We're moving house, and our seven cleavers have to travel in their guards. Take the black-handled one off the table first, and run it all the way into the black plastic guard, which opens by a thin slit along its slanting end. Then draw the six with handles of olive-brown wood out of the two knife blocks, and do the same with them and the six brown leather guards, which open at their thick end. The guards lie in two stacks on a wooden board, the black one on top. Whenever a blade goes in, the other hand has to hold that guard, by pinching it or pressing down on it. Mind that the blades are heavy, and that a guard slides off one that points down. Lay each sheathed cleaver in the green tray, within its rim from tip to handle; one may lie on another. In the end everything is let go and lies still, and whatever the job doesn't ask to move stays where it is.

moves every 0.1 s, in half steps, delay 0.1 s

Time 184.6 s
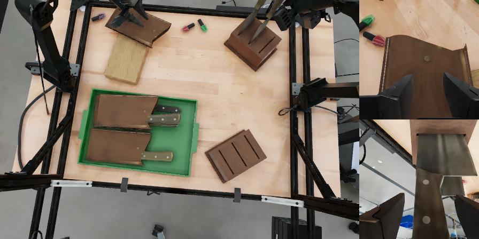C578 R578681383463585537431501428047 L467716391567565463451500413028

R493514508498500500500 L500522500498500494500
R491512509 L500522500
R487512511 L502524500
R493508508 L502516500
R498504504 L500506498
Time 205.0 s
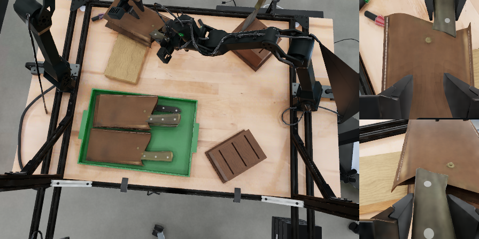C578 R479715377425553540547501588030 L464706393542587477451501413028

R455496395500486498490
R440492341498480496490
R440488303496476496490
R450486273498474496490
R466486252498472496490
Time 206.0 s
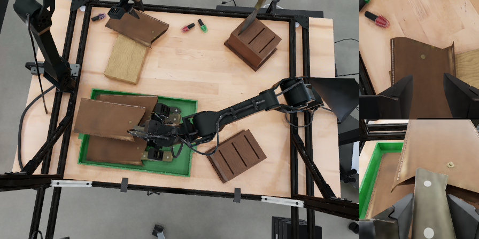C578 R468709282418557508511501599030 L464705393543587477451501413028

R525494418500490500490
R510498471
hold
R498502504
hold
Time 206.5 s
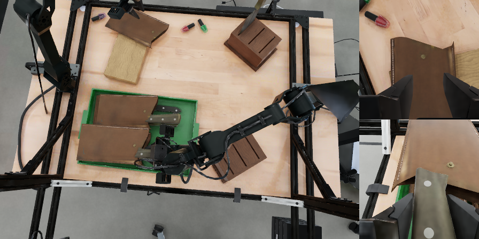C578 R472708267418557503505501600030 L464705393543587477451501413028

hold
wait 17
R500532500
R502562498500502498490
R502562498
R502556498
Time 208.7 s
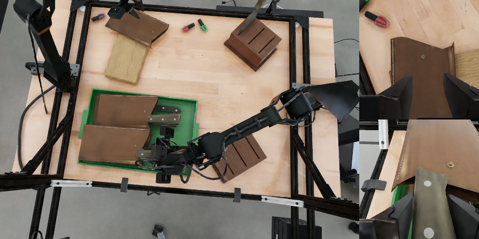C578 R472715267418557504505501600030 L464705393543587477451501413028

R500554500502500498490
R500556500500500496490
R500558502500500494490
R500544500500500494490
R500530500
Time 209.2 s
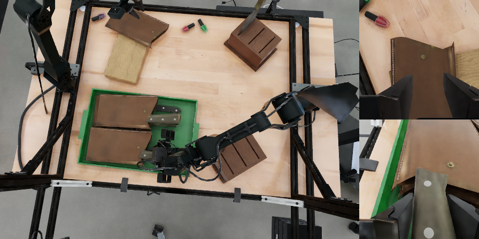C578 R472728267420560505506500600030 L464705393543587477451501413028

R500514500
hold
R500502500500500498514
R500502500500500498514
R500498500500500500513
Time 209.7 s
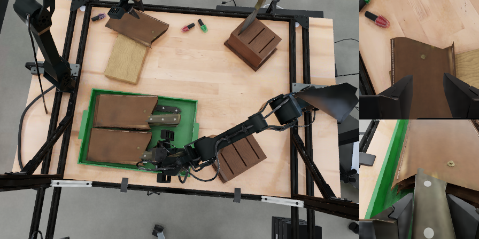C578 R472730267420560505506500600035 L464705393543587477451501413028

R504506500
R504508502
R504508502
R502508500
R504484500
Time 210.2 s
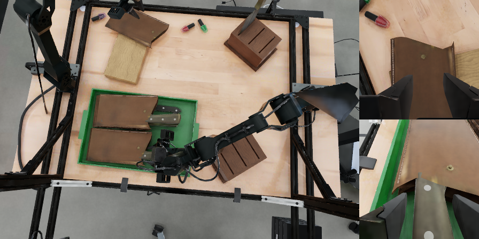C578 R472729267420560505506501600043 L464705393543587477451501413028

R506464502500500496500
R518444503498500494500
R528434506496500494500
R546442523487510489500
R559452538479518481500
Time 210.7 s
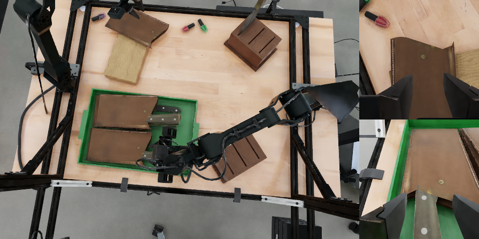C578 R475716268421562504507503600043 L464705393543587477451501413028

R559464546477522479500
R553472547479520481500
R540482536483516485500
R539484540483518487500
R545480545483522485500
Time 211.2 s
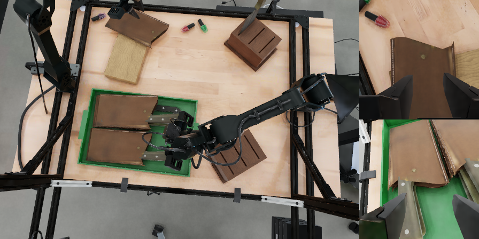C578 R487706279431572505526518595043 L464705393543587477451501413028

R538486538485518487500
R537488542485520489500
R543488547483524487500
R536488538485520489500
R537490540485522489500
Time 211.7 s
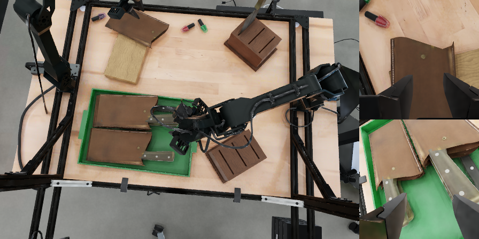C578 R496700290438578507545528584043 L464705393543587477451501413028

R543490545485524489500
R534492538487520491500
R535492540487522491500
R541492546483528489500
R532494536488522493500
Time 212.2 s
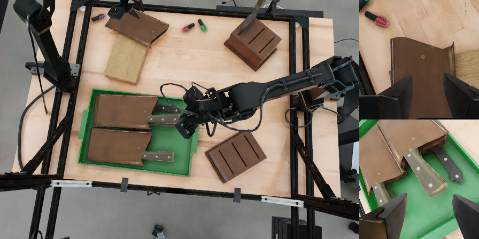C578 R504695299445583508562534570043 L464705393543587477451501413028

R532494536488522493500
R543490543483528491500
R532496534488522493500
R530498532490522493500
R539494540485528491500
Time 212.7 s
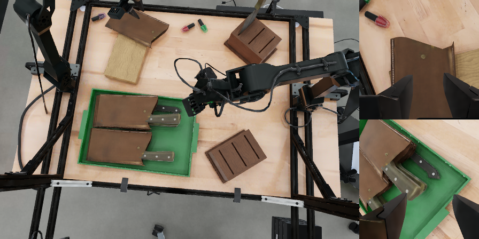C578 R512692309451586510577538551043 L464705393543587477451501413028

R547488553481538491500
R547490549482538493500
R545492547484538493500
R545492545484538493500
R545492545482538495500
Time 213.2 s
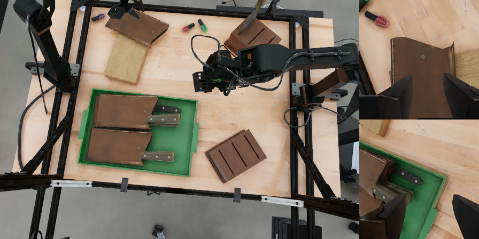C578 R522688321458590512590539519043 L464705393543587477451501413028

R543490541482538497500
R543492541484538497500
R541494540484538497500
R541494540484538497500
R538494536484538497500
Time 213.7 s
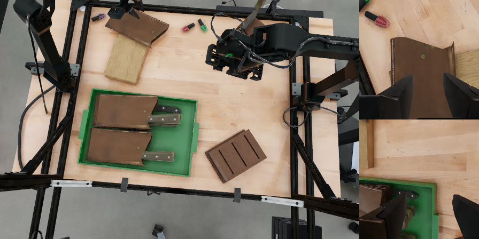C578 R532685332463592512591539483043 L464705393543587477451501413028

R538494536484538499500
R538494536486540499500
R538494536484540499500
R536494532484540501500
R534492534486540501500
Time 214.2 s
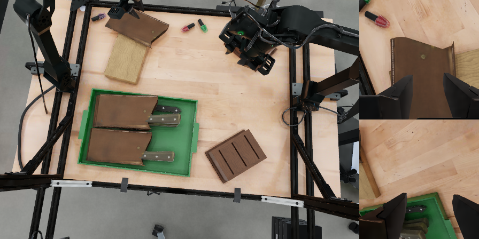C578 R541682342467593513578535448043 L464705393543587477451501413028

R532494532486538503500
R532494532486538503500
R532494532486538503500
R532492532486540503500
R532494532486540505500
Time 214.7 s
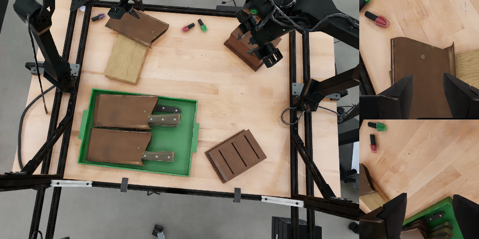C578 R549679351468594514554530422043 L464705393543587477451501413028

R528494530488540505500
R528494530488540505500
R528492530488540507500
R528492532489538509500
R526492532489538509500
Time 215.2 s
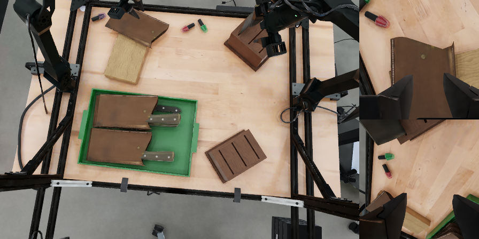C578 R556676359467593517522525406043 L464705393543587477451501413028

R526492532489540509500
R526490534491540509500
R526490534491540511500
R526490534491538511505
R526490534491538513505
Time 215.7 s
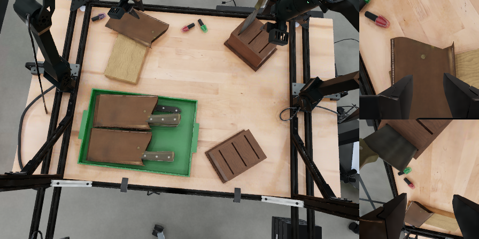C578 R562673368466591522486519403044 L464705393543587477451501413028

R526488538493538512500
R526488538493538512500
R526486538493538514500
R524488539495536514500
R514494525497522508500
